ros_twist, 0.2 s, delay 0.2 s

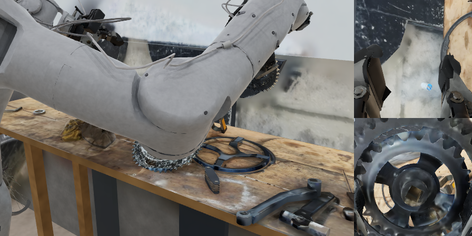R 600 -273 237, 62 60 -51, 5 -67 -74, 104. L 474 157 219, 72 -52 -46, -61 -16 -78, 53. Camera -110 -767 360, 64 70 -32, 74 -67 0

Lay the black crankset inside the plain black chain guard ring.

right_twist: {linear: {x: -0.039, y: 0.108, z: 0.056}, angular: {x: 0.42, y: 0.14, z: 0.11}}
right_gripper: {position: 0.063}
left_twist: {linear: {x: 0.001, y: -0.053, z: 0.052}, angular: {x: -0.01, y: -0.53, z: -0.48}}
left_gripper: {position: 0.054}
